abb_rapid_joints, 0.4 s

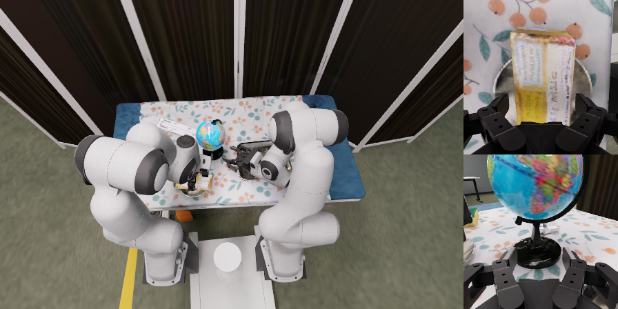R joints -6 28 11 -154 131 107 131, 421 -30 61, 57 79 -24, 81 -59 0, 59. L joints -13 3 -8 -167 2 165 27, 296 137 38, -7 3 -100, -99 8 7, 85. Camera -188 -35 1235, 46 -1 -89, -3 -100 -1
T_ROB_R: MoveAbsJ [-5.5,27.6,10.8,-153.5,131.1,107.2,131.2], vmax, fine, tool0;
T_ROB_R: g_MoveTo 59.3;
T_ROB_L: MoveAbsJ [-13.3,2.6,-7.6,-166.6,1.6,164.6,27.4], vmax, fine, tool0;
T_ROB_L: g_MoveTo 84.8;

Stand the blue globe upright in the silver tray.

T_ROB_R: MoveAbsJ [-5.6,27.1,10.9,-153.9,131.1,107.3,131.5], vmax, fine, tool0;
T_ROB_R: g_MoveTo 59.2;
T_ROB_L: MoveAbsJ [-13.4,1.8,-7.7,-167.1,1.6,164.4,27.3], vmax, fine, tool0;
T_ROB_L: g_MoveTo 85.0;
